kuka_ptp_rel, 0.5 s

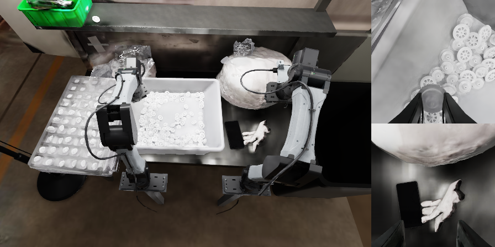R joints -14 78 98 -85 -6 -12, 275 -280 306, 44 0 -90, -1 -100 -1, 46. L joints 6 98 79 -54 -6 -27, 374 285 132, 28 14 -95, 55 -83 4, 20. Camera -178 38 901, 48 1 -88, 4 -100 0

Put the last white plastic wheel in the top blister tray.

L: PTP_REL {A1 10.28, A2 6.24, A3 9.10, A4 -2.22, A5 5.76, A6 19.46}
L: GRIP(15.5)
